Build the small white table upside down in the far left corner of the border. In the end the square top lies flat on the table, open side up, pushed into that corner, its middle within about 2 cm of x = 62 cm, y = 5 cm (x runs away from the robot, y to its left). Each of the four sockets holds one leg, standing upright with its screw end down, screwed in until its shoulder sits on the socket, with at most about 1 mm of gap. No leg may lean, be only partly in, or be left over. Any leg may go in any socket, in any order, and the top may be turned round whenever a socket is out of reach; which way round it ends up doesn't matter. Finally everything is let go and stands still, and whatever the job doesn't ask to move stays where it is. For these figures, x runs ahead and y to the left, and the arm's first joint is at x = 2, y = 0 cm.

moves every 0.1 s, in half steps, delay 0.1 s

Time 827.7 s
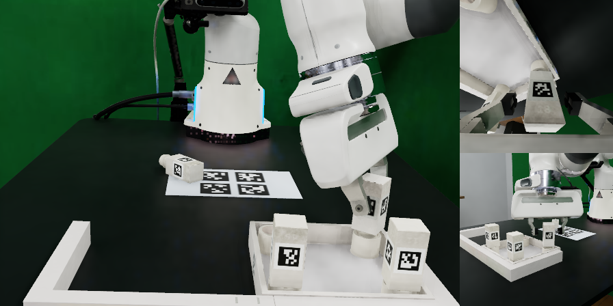C516 R547550392528595484550500586058e517418470

R494498499516484533500
R495498497516486533500
R497500497515486534500
R499500496508472522500
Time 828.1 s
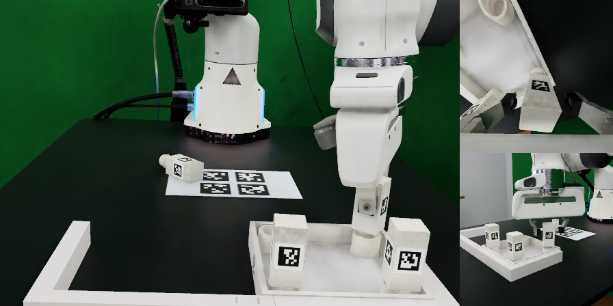C516 R547550392506600498539500592058e527417473

R497500497501460507500
R493500498500434497500
R494500499500412500500
R501498502500406500500
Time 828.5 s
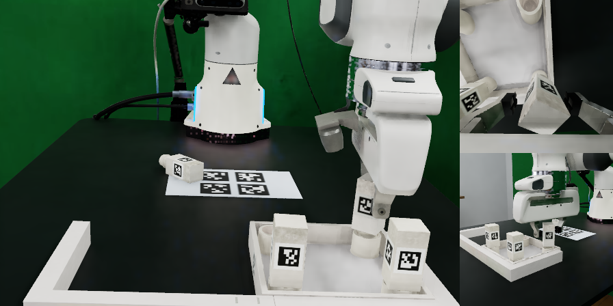C516 R547550392499600500499500600058e528418473

R501498502500404500500
R498498501502404499500
R497498500502404499500
R500498500502404499500
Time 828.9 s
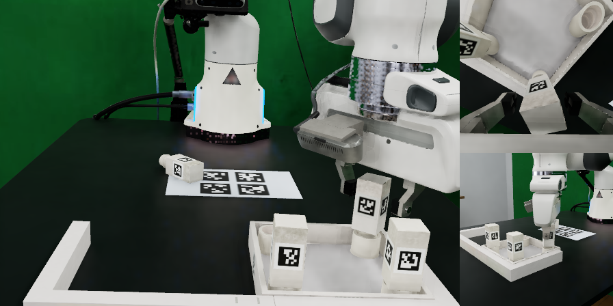C516 R547550392499600500431499573058e523418471

R500498500502404499500
R499498498500404500500
R499498498499404498500
R500500500500406497500
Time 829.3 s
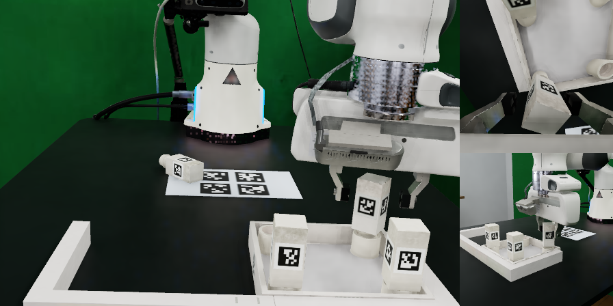C516 R547550392499600500400499507058e518418469

R500500500502406499500
R499500498500404500500
R500498497500404500500
R499500498500428500500
